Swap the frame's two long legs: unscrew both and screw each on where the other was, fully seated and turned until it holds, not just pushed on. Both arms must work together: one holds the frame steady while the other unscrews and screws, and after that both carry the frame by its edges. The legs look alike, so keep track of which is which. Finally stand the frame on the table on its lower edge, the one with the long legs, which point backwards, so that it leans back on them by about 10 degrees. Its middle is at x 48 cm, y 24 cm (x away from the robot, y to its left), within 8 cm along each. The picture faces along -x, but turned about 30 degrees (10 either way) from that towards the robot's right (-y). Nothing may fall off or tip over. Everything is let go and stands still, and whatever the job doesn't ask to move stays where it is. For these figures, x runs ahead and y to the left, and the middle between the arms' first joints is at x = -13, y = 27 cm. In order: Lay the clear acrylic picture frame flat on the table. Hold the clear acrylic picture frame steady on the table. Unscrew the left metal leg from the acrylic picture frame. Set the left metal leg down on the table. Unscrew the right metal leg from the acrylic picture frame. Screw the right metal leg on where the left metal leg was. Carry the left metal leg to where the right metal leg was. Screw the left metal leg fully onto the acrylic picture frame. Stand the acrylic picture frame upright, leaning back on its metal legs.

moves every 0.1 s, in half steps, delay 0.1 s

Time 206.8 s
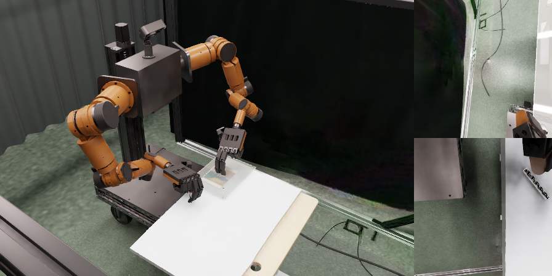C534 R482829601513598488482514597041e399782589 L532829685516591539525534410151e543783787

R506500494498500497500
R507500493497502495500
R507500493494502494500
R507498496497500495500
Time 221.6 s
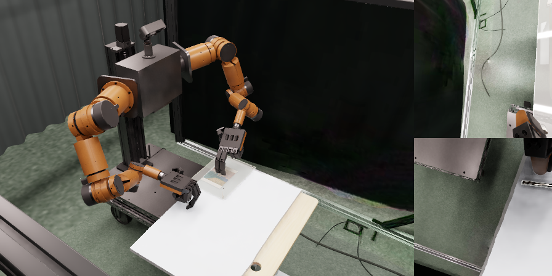C534 R474835597499600500448499585041e396775556 L532829685516591539525534410151e543783787

R497500502
R497500502
R494500502
R494500502
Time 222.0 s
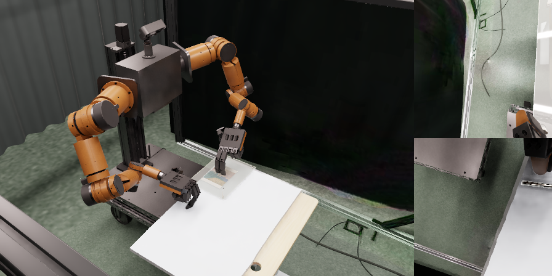C534 R474835597499600500448499585041e396775556 L532829685516591539525534410151e543783787

R497500502
R497498502
R497498502
R497500502
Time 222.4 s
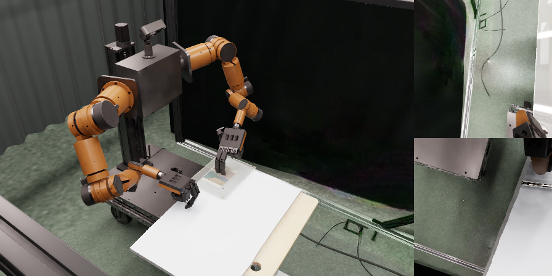C534 R473834597499600500448499585041e396775556 L532829685516591539525534410151e543783787

R495500503
R494500502
hold
R497500502
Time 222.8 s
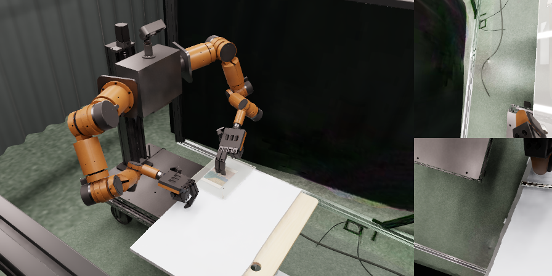C534 R472834598499600500448499585041e395775556 L532829685516591539525534410151e543783787

R497500502
R497500502
R495500503
hold
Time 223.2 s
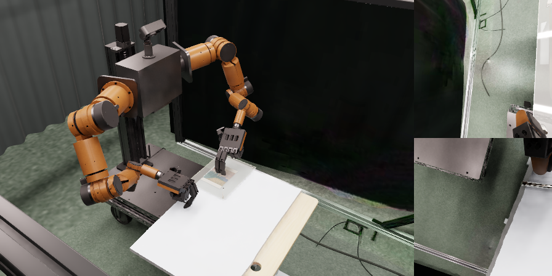C534 R471835598499600500448499585041e395775557 L532829685516591539525534410151e543783787

R497500499
R496500501
R495500503
R495498503
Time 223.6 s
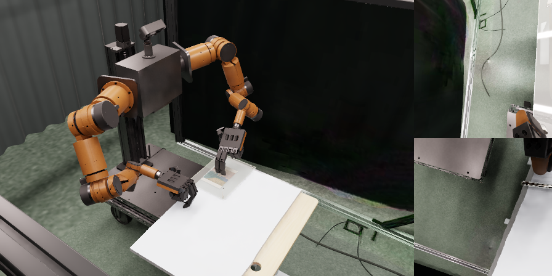C534 R470835598499600500448499585041e395775557 L532829685516591539525534410151e543783787

hold
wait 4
R498500501
R497502502
hold
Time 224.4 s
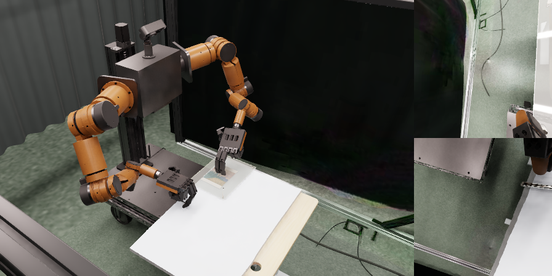C534 R470834599499600500448499585041e394776557 L532829685516591539525534410151e543783787

R497500499
R496500501
R497500502
R497500502
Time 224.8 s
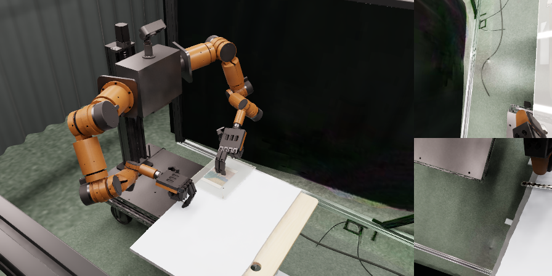C534 R469835599499600500448499585041e394776557 L532829685516591539525534410151e543783787

hold
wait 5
R502498499
R506496498
R506478498
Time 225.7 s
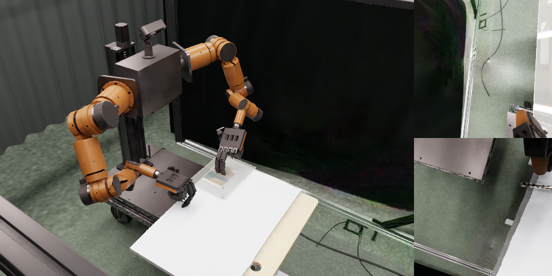C534 R469834599499600500448499585041e394776557 L532829685516591539525534410151e543783787

R505462497
R501456504498488497500
R497452514497476495500
R497460514495470496500
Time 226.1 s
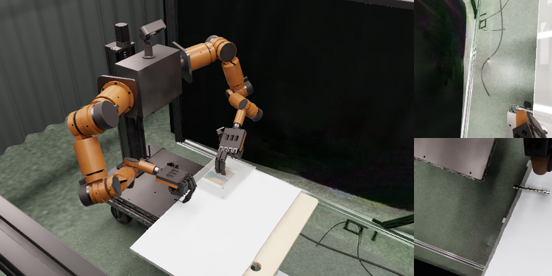C534 R469826600501600499442501582041e394773553 L532829685516591539525534410151e543783787

R499468513492464496500
R497474514491464497500
R498476516491466497500e487466456
R500480517489466498500e484464458
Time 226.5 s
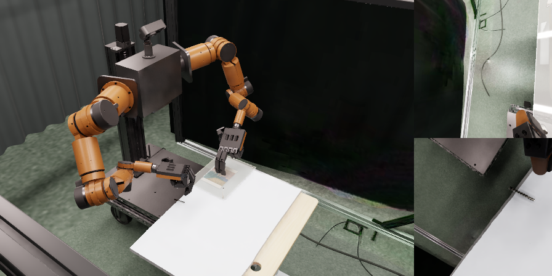C534 R469819605505600494422507563041e394765542 L532829685516591539525534410151e543783787

R498482516489468498500
R498482516488466501500
R497486514487466502500
R497488514486466500500e490462468
